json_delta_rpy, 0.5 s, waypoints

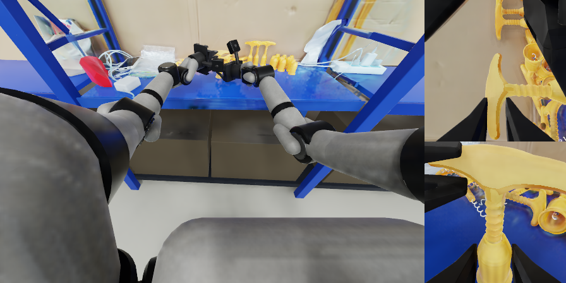R 783 26 31, 73 65 -21, 67 -74 1, 29. L 770 49 99, 76 -65 2, 2 -2 -100, 15. Base. Camera 64 62 287, 71 0 -71, 0 -100 0

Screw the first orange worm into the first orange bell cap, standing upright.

{"right": {"position": {"x": 0.1, "y": -2.3, "z": -1.8}, "rotation": {"roll": -0.2, "pitch": 0.8, "yaw": -0.4}, "grip": 0.11}, "left": {"position": {"x": -0.7, "y": -3.3, "z": 0.1}, "rotation": {"roll": -0.6, "pitch": -0.4, "yaw": -1.1}, "grip": 0.36}}
